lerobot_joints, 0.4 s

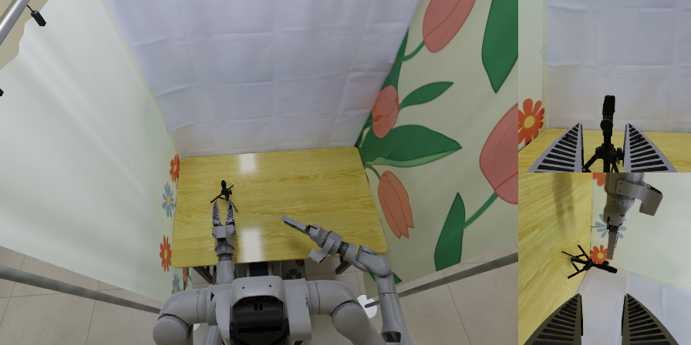R joints -119 -32 34 -127 -69 56 -13, 340 -131 189, 58 80 -13, -10 24 97, 53. L joints 118 -1 17 -128 13 -8 15, 454 143 162, 100 4 -1, 4 -100 1, 54. Camera -86 -16 1313, 51 -1 -86, -6 -100 -2
{"right_j1.pos": -119.1, "right_j2.pos": -32.0, "right_j3.pos": 33.9, "right_j4.pos": -127.2, "right_j5.pos": -69.1, "right_j6.pos": 56.5, "right_j7.pos": -13.0, "right_grip.pos": 45, "left_j1.pos": 118.4, "left_j2.pos": -1.0, "left_j3.pos": 16.7, "left_j4.pos": -128.4, "left_j5.pos": 12.6, "left_j6.pos": -8.1, "left_j7.pos": 14.8, "left_grip.pos": 45}

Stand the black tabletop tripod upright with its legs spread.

{"right_j1.pos": -119.1, "right_j2.pos": -32.0, "right_j3.pos": 33.9, "right_j4.pos": -127.2, "right_j5.pos": -69.1, "right_j6.pos": 56.5, "right_j7.pos": -13.0, "right_grip.pos": 46, "left_j1.pos": 120.2, "left_j2.pos": -0.7, "left_j3.pos": 17.2, "left_j4.pos": -130.1, "left_j5.pos": 12.9, "left_j6.pos": -7.7, "left_j7.pos": 14.8, "left_grip.pos": 46}
